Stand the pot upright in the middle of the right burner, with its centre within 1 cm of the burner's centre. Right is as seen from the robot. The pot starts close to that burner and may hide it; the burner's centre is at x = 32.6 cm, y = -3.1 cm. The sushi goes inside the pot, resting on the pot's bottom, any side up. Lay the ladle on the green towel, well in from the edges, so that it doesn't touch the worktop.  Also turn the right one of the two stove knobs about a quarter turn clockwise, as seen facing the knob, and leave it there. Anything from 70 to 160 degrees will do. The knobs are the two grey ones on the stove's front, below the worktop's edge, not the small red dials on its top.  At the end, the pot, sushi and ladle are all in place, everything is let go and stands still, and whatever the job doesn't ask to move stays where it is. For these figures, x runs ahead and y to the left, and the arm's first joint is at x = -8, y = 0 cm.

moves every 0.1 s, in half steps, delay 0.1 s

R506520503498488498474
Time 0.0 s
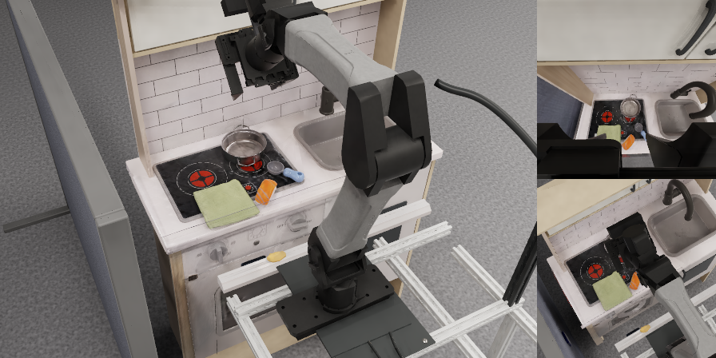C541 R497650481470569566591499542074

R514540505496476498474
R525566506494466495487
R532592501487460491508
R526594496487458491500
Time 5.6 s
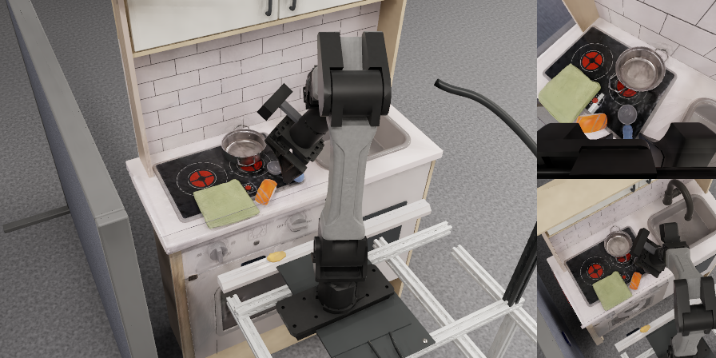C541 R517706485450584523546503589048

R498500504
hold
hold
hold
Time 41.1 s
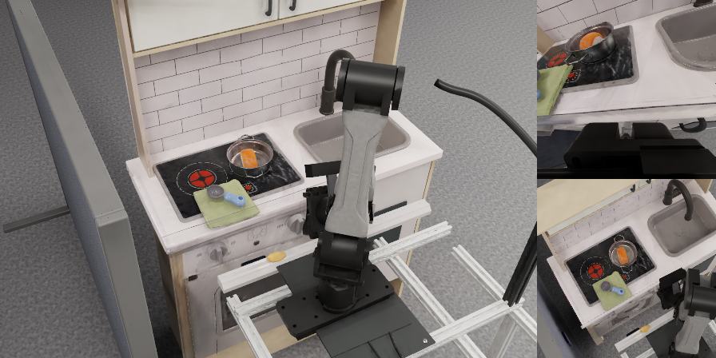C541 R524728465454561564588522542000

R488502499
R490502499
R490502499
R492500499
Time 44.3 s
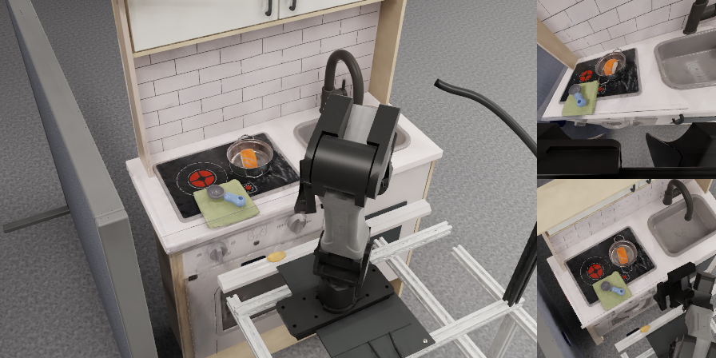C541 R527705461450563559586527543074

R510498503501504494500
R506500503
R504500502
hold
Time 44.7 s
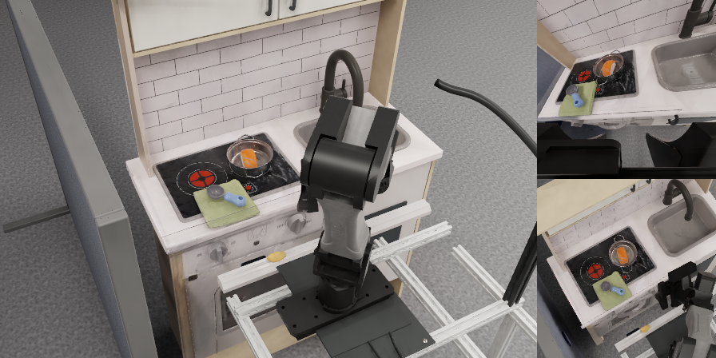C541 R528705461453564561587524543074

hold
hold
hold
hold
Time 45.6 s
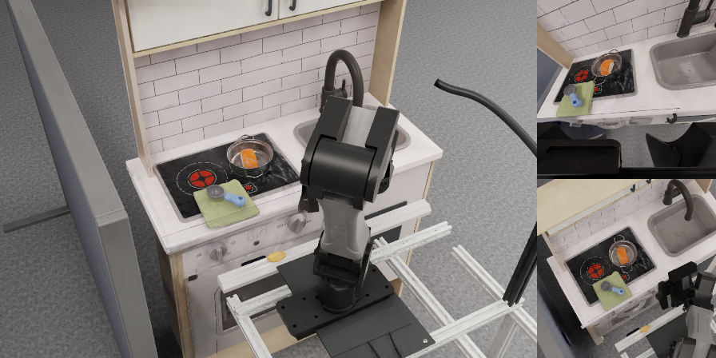C541 R529705461454564561588524542074

hold
hold
hold
hold
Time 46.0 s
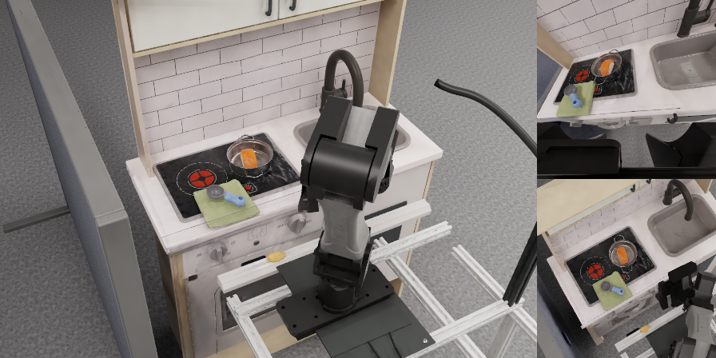C541 R529705461453564561588524542074

hold
hold
hold
hold
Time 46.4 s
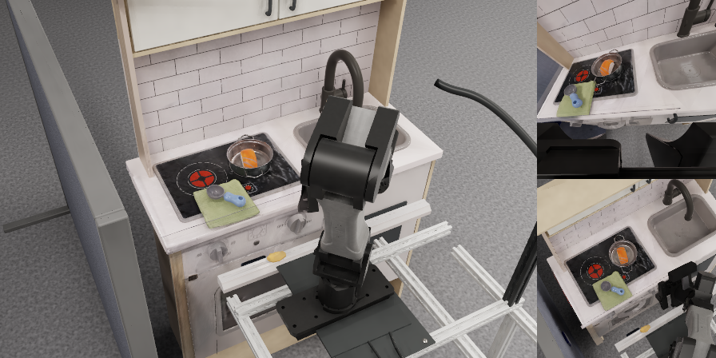C541 R529705461453564561588524542074

done
